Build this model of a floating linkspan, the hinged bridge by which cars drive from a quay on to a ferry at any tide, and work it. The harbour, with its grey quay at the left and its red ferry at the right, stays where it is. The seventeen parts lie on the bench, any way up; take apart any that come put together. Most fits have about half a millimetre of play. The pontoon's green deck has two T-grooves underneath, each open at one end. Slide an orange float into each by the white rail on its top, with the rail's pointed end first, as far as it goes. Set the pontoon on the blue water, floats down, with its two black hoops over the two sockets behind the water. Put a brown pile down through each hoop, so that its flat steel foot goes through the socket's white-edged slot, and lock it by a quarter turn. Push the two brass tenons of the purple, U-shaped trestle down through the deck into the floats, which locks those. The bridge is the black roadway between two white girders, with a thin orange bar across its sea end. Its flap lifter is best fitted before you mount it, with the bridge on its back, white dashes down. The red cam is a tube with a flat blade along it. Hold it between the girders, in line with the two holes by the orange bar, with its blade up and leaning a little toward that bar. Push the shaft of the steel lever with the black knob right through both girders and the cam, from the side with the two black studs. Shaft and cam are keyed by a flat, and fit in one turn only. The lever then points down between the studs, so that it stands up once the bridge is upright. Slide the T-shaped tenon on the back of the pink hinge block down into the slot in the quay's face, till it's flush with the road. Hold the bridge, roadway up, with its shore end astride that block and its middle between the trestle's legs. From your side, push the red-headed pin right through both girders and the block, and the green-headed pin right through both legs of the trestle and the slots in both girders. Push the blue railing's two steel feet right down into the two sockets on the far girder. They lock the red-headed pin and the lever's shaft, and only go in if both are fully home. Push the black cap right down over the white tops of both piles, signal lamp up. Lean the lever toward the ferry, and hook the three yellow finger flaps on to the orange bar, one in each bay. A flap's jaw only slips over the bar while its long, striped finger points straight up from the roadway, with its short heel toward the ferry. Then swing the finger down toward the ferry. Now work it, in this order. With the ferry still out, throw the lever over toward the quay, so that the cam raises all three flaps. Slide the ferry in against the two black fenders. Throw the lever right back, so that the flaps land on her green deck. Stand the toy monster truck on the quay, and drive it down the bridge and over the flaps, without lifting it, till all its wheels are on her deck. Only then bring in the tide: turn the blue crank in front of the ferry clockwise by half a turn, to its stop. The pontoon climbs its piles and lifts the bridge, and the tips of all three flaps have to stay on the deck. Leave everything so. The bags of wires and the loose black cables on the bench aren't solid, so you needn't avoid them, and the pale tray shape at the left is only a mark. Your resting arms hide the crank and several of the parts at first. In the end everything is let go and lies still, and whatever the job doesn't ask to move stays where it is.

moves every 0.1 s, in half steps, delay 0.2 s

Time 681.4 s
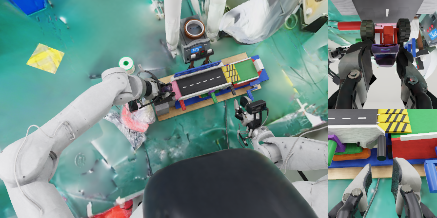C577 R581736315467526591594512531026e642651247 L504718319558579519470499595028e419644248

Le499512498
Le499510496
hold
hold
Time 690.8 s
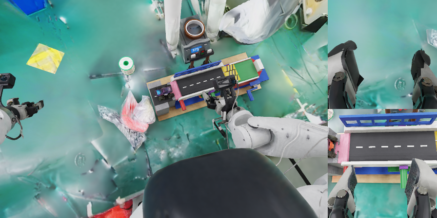C577 R546708316469560573595514529073e638643257 L388693300497587550600500506066e390614194

R455476513495498495500
R455482515494498492508e435430565
R441494511485498494507
R425494510483496493505
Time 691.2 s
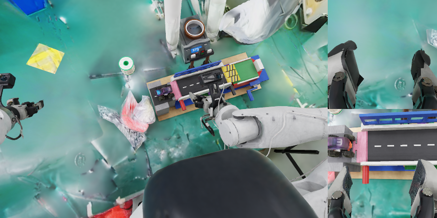C577 R535706316469568566595515529084e627634271 L388693300497587550600500506066e390614194

R452494510490498497500e442462536
R452500510492498498500
R444516507485498494500
R432516506485496496500
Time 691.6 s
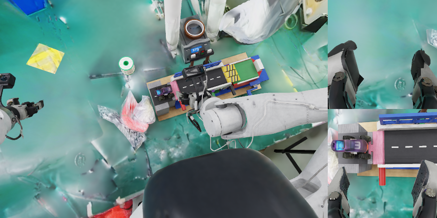C577 R523707316470576558595515529088e614627280 L388693300497587550600500506066e390614194

R455508506490498497500
R465512505492500498500e446468514
R468516504492500498500e442462513
R473512509495498496500
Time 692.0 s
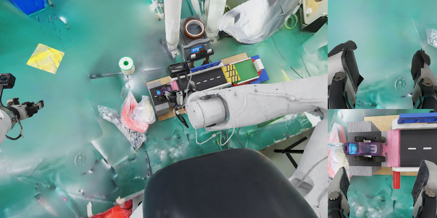C577 R513710316471582550594516529088e603624285 L388693300497587550600500506066e390614194

R478512506495500496500
R480510505496500499500
R483510502496500499500e463470500
R485508502496500499500e459460497
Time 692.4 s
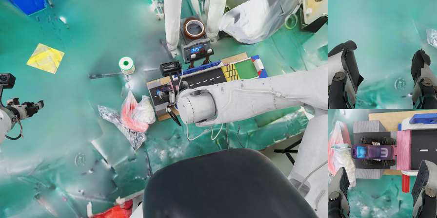C577 R508712317472584547594515529088e594620287 L388693300497587550600500506066e390614194

R490502508
R490504508499500498500
R489506503496500499500e469478498
R491504502e476478496
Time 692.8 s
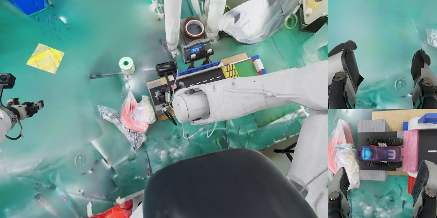C577 R505714317473585545595515529088e589616287 L388693300497587550600500506066e390614194

R498498506
R501498504
hold
hold
